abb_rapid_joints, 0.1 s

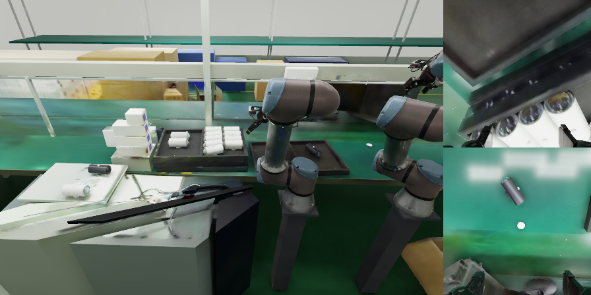R joints 45 -127 110 -95 -71 -42, 373 -331 381, 50 -3 -87, -1 100 -5, 88. L joints 82 -108 138 -133 -58 -65, 397 487 130, 28 50 -82, -87 49 0, 74. Camera -861 599 796, 85 4 -53, 5 -100 0
T_ROB_R: MoveAbsJ [45.0,-127.2,109.9,-95.5,-71.0,-41.8], vmax, fine, tool0;
T_ROB_R: g_MoveTo 87.6;
T_ROB_L: MoveAbsJ [81.5,-107.9,137.5,-133.1,-58.3,-65.0], vmax, fine, tool0;
T_ROB_L: g_MoveTo 74.5;

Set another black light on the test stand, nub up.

T_ROB_L: MoveAbsJ [61.9,-112.8,141.9,-126.8,-56.7,-75.6], vmax, fine, tool0;
T_ROB_L: g_MoveTo 73.9;
